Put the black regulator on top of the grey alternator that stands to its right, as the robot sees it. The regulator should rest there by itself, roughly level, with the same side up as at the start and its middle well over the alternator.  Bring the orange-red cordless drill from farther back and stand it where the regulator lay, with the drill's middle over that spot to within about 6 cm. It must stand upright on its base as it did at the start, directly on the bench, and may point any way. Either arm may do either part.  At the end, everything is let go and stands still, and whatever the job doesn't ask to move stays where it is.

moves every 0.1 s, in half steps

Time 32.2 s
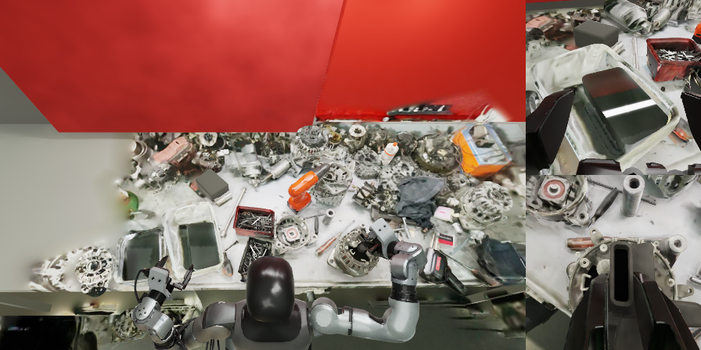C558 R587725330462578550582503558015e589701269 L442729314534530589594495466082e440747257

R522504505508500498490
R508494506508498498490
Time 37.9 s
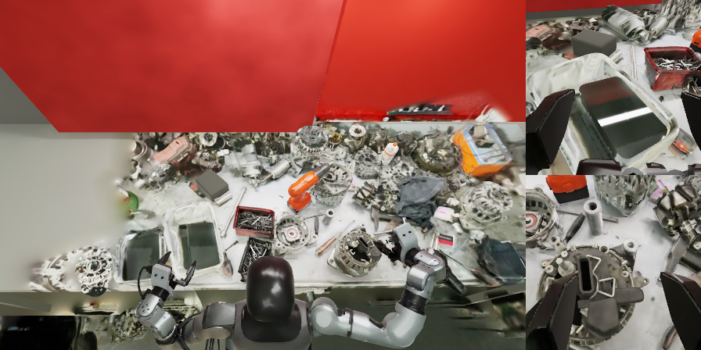C558 R598719331466564568590501544057e589703266 L445728318535525590594496465082e440749261

L586494571511516495500
L609492579515522494500
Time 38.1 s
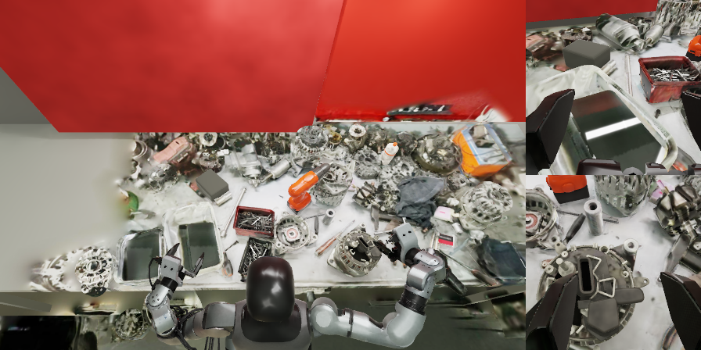C558 R598719331466564568590501544057e589703266 L452727325538521590592497462082e440750267

L615490584515524494500
L620496581511524495500
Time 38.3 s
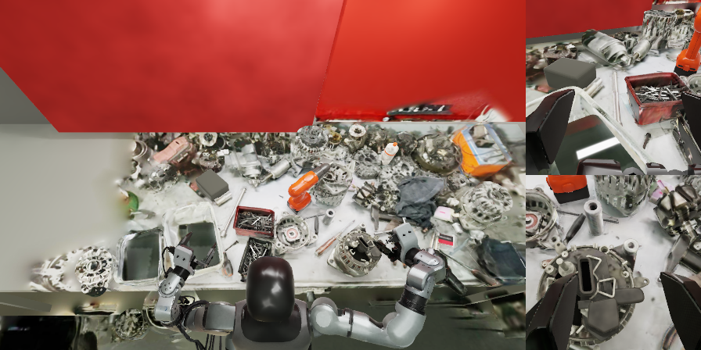C558 R598719331466564568590501544057e589703266 L461726333544515589590497456082e441752275

L623502578510522498500e518510555
L629506568506524499500e518506545
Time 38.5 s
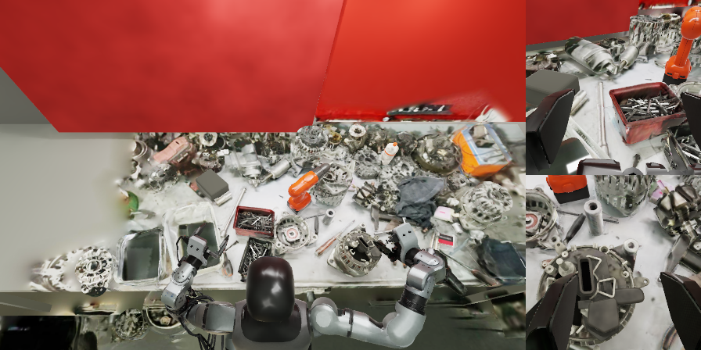C558 R598719331466564568590501544057e589703266 L472726339550513586587498450082e443753281

L632504565506524499500
L633504561504522499500
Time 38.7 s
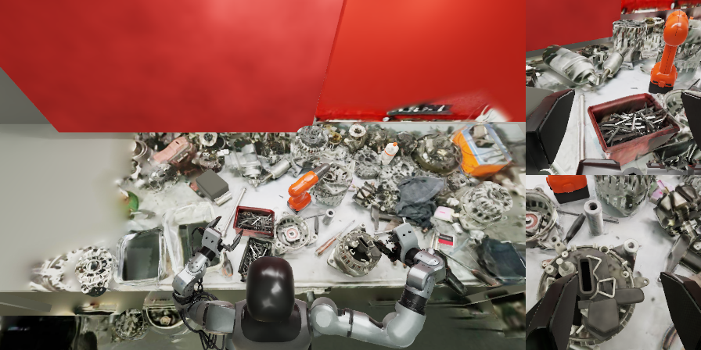C558 R598719331466564568590501544057e589703266 L484726345556510582582498443082e445753287

L633512559500520500500
L630516557499520502500e552496573
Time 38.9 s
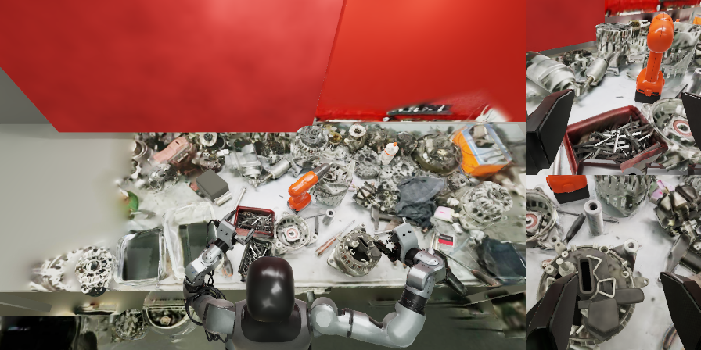C558 R598719331466564568590501544057e589703266 L492726349560510579580498439082e449754293

L630516557499520502500e554490567
L625514555500520502500
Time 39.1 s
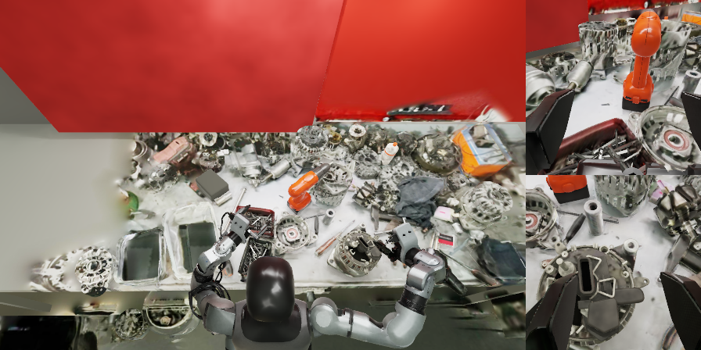C558 R598719331466564568590501544057e589703266 L504728354565511575576497435082e454753299

L621510552502520501500
L598506543503516503500
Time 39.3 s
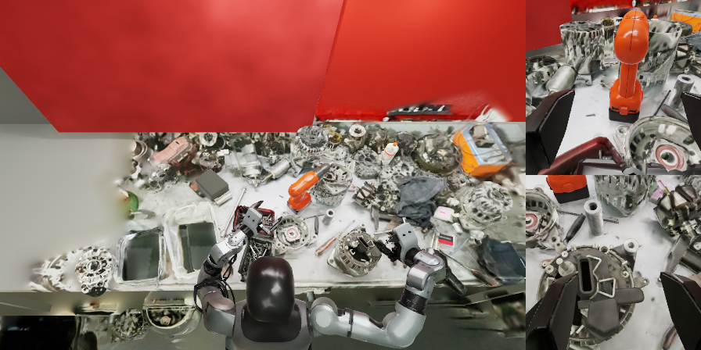C558 R598719331466564568590500544057e589703266 L516730359571512570571497429082e460752304

L579502535503512503500
L546496519504506501500
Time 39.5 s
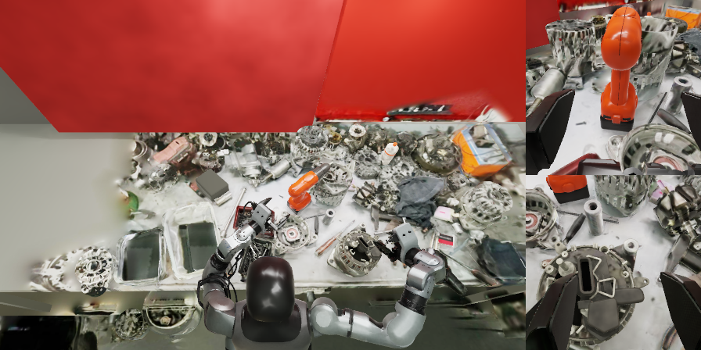C558 R598719331466564568590500544057e589703266 L522732362572513568568497427082e463750307

L523490509506504499500
L508482500506502499500
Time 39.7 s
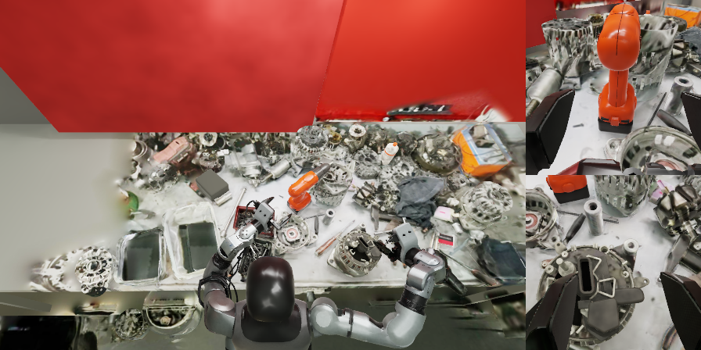C558 R598719331466564568590501544057e589703266 L524732363573514567568497427082e464750307

L506480499506502499500
L504480499506502499500
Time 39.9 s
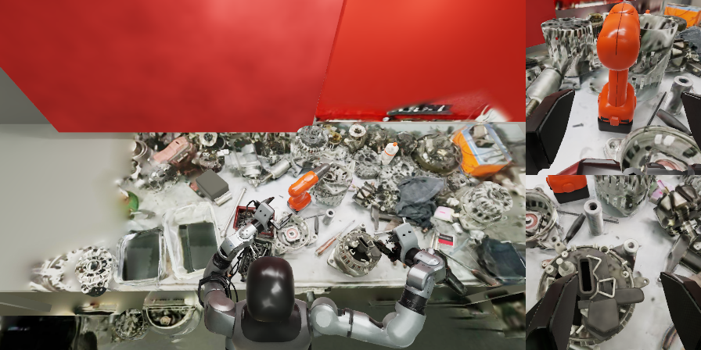C558 R598719331466564568590501544057e589703266 L524732363573514567568497427082e464750307

L506480499505502497500
L504484499
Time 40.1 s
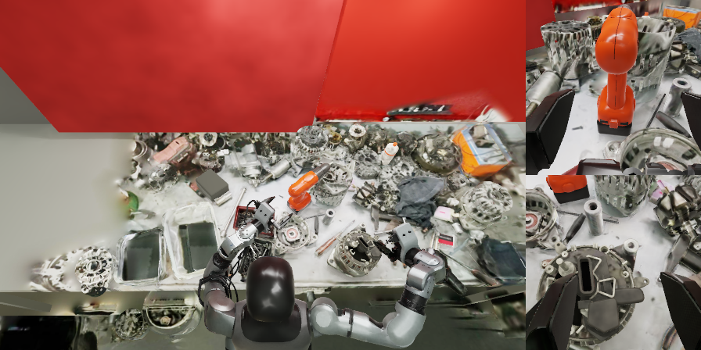C558 R598719331466564568590501544057e589703266 L524731363573513567568498426082e464750308

L502488500
L500492500
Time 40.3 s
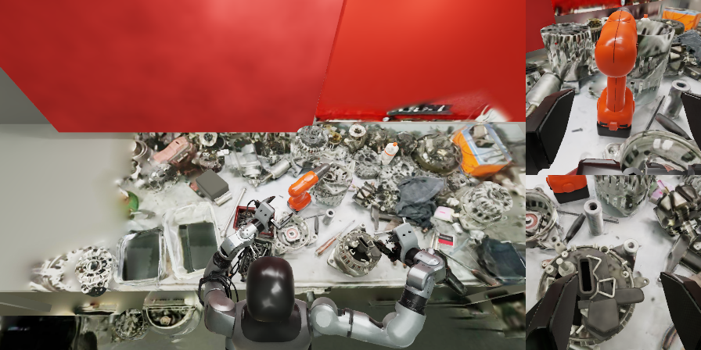C558 R598719331466564568590501544057e589703266 L524730363573512567567498426082e464750308

L500494500
hold
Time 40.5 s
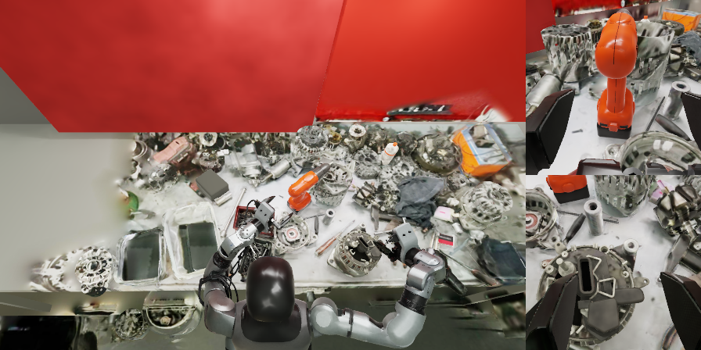C558 R598719331466564568590500544057e589703266 L524730363573512567567498426082e464750308

hold
hold
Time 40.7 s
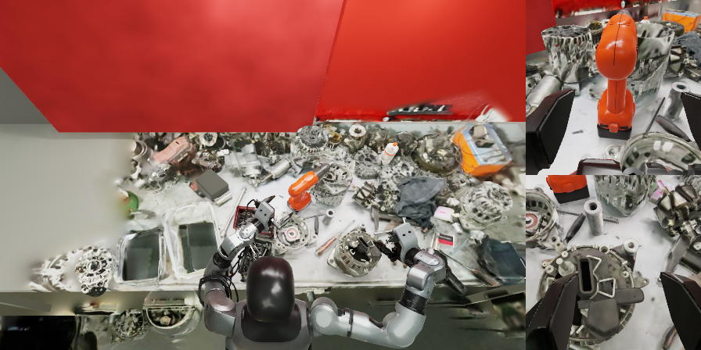C558 R598719331466564568590500544057e589703266 L524730363573511567568498426082e464750308

hold
L507502513500504500500
L515502527500508500500
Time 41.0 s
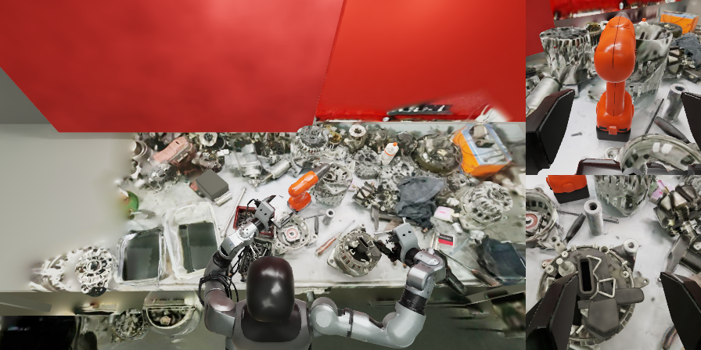C558 R598719331466564568590500544057e589703266 L525729364575510566566498425082e465749309

L528508546500510502500
L539514556499510502500
